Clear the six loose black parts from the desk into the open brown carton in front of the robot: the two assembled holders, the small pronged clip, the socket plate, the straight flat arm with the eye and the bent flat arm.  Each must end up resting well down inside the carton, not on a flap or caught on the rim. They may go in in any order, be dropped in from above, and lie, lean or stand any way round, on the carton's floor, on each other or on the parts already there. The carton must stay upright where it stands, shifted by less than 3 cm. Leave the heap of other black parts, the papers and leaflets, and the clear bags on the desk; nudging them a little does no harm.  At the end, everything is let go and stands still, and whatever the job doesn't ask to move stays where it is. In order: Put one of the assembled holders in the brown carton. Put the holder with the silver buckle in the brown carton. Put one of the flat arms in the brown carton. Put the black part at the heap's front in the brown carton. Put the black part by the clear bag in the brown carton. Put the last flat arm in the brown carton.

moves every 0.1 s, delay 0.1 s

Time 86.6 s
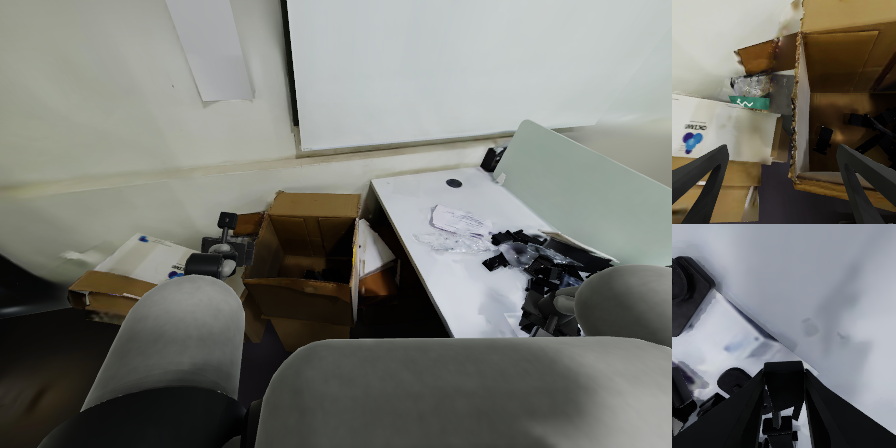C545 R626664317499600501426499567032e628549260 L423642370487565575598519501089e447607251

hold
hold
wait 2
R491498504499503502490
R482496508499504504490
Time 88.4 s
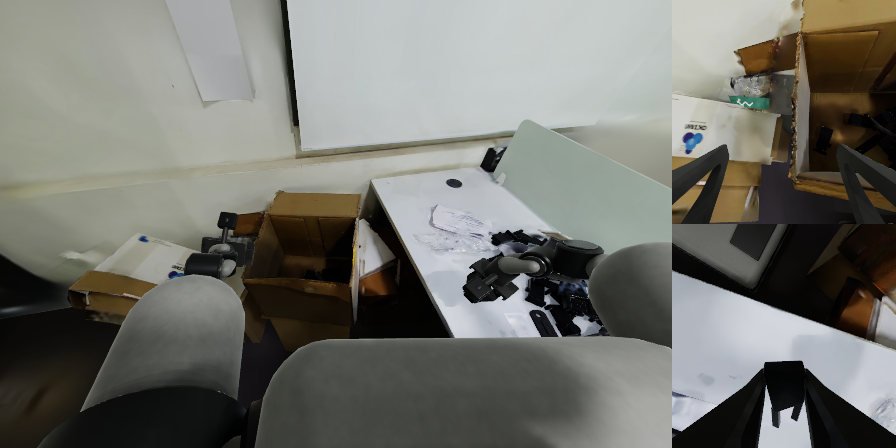C545 R590654334474596498450488586031e625560262 L423642370487565575598519501089e447607251

R465492518499506507490
R464492518499506507490
R464493517499506507490
R463493517499506507490
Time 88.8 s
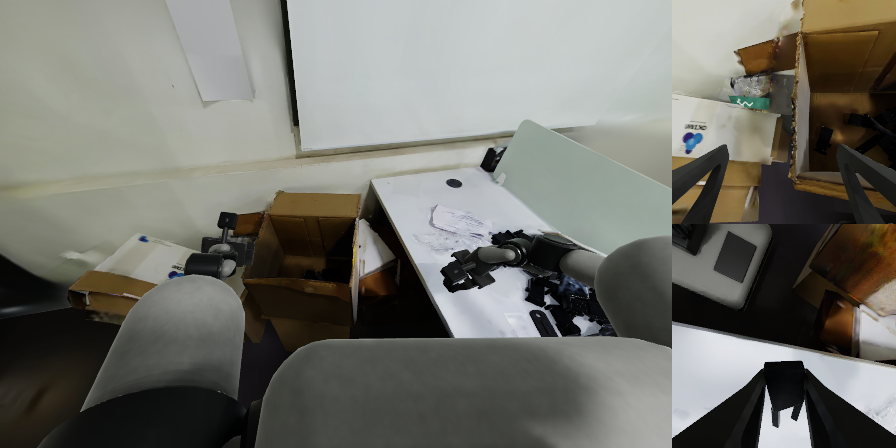C545 R577652341465594499460486591031e622567264 L423642370487565575598519501089e447607251

R463493517499506508490
R464492518499506508490
R465493518499506507490
R465494518499506507490
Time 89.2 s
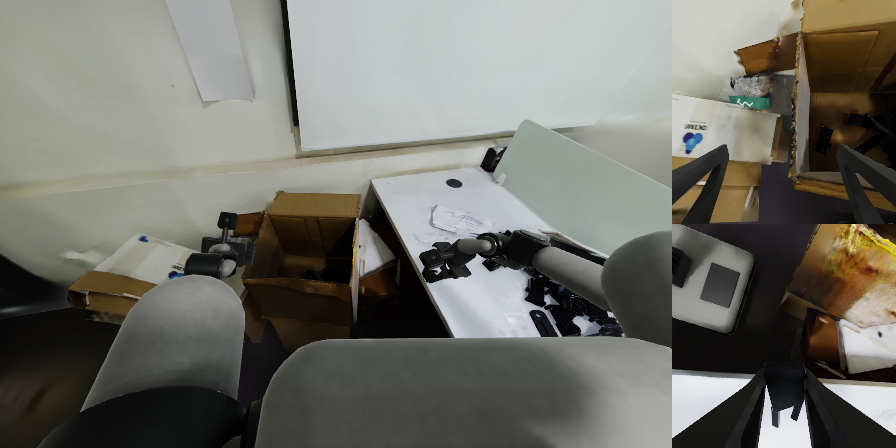C545 R563650347456590501471484594031e618575267 L423642370487565575598519501089e447607251

R465494517499506507490
R466494518498506507490
R465494518498506507490
R465494518499507507490
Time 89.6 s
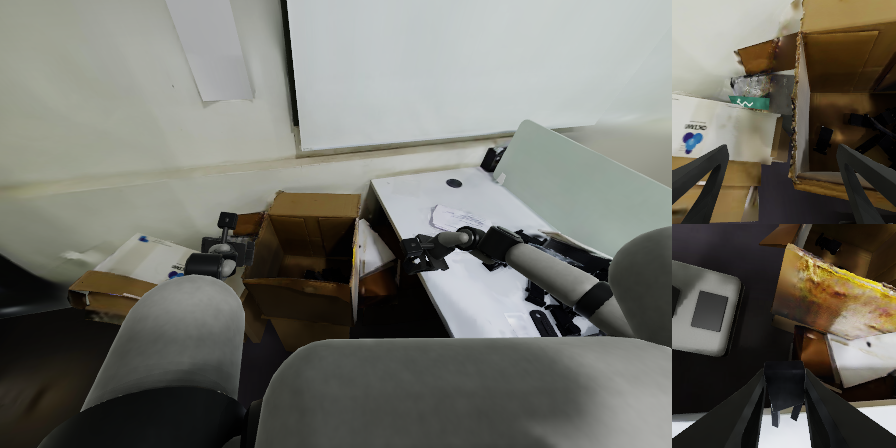C545 R550649354448585503481485597031e611582271 L423642370487565575598519501089e447607251

R464494517499506507490
R465495518499506506490
R466494520500507506490
R465493521501507507490
